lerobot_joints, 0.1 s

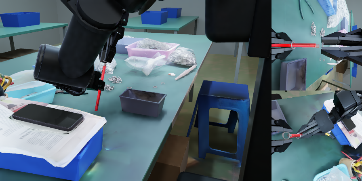R joints -67 -20 77 -98 -97 64 -21, 349 103 183, 0 50 -87, 88 -41 -23, 19. L joints -49 61 -93 -83 40 -24 -42, 348 162 99, -1 -87 -50, -100 1 0, 10. Camera -43 894 389, 32 -88 -35, -94 -34 0
{"right_j1.pos": -66.7, "right_j2.pos": -20.5, "right_j3.pos": 77.4, "right_j4.pos": -97.8, "right_j5.pos": -96.8, "right_j6.pos": 64.2, "right_j7.pos": -21.1, "right_grip.pos": 18, "left_j1.pos": -49.2, "left_j2.pos": 61.5, "left_j3.pos": -93.4, "left_j4.pos": -83.4, "left_j5.pos": 40.3, "left_j6.pos": -24.4, "left_j7.pos": -42.4, "left_grip.pos": 9}

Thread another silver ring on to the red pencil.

{"right_j1.pos": -66.6, "right_j2.pos": -19.6, "right_j3.pos": 77.9, "right_j4.pos": -96.9, "right_j5.pos": -96.0, "right_j6.pos": 63.8, "right_j7.pos": -20.6, "right_grip.pos": 7, "left_j1.pos": -49.2, "left_j2.pos": 61.5, "left_j3.pos": -93.4, "left_j4.pos": -83.4, "left_j5.pos": 40.3, "left_j6.pos": -24.4, "left_j7.pos": -42.4, "left_grip.pos": 0}
